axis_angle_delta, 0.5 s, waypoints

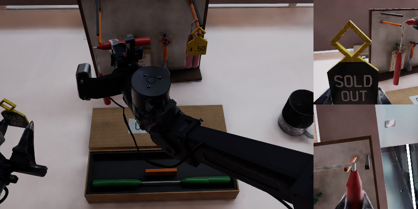R 468 94 260, 90 44 0, 6 -12 99, 16. L 309 266 219, 99 -16 0, -16 -99 0, 44. Camera 4 -1 721, 58 2 -82, 2 -100 -1

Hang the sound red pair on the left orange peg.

right position: 1.9 0.2 0.0; rotation: 0.32 -0.02 0.95 0.3; gripper: 0.0
left position: 0.0 0.0 0.0; rotation: 0.24 0.96 0.13 0.1; gripper: 0.0
